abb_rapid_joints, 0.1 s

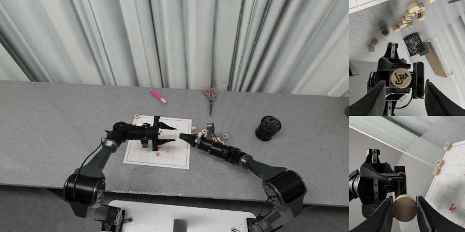R joints 29 97 -47 -52 -59 94, 307 28 137, 31 95 -1, 42 -14 -90, 25. L joints -7 86 -57 -78 63 -45, 306 77 148, 19 -91 -36, 90 2 43, 40. Camera -116 43 905, 56 3 -82, 6 -100 0
T_ROB_R: MoveAbsJ [29.3,97.1,-46.5,-51.6,-59.3,93.8], vmax, fine, tool0;
T_ROB_R: g_MoveTo 25.1;
T_ROB_L: MoveAbsJ [-7.4,85.6,-56.6,-78.5,63.4,-45.3], vmax, fine, tool0;
T_ROB_L: g_MoveTo 40.4;

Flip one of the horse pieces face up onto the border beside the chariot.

T_ROB_R: MoveAbsJ [29.3,97.1,-46.4,-50.9,-59.8,93.6], vmax, fine, tool0;
T_ROB_R: g_MoveTo 18.4;
T_ROB_L: MoveAbsJ [-7.5,86.1,-56.6,-78.9,64.3,-45.3], vmax, fine, tool0;
T_ROB_L: g_MoveTo 40.7;
